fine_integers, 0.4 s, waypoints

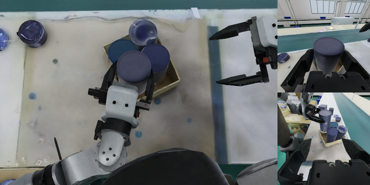R 217 -195 194, 23 88 -40, 96 -27 -3, 81. L 261 -42 173, 82 -55 -18, -56 -83 -2, 64. Camera 98 9 717, 21 -8 -97, -35 -94 0
21726,-19460,19411,-17462,-13067,-11134,8102,26147,-4165,17342,20741,-6487,17335,6350

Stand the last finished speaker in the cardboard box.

21726,-19470,19396,-17455,-13077,-11147,8161,26043,-4299,16637,20619,-6311,17236,4754
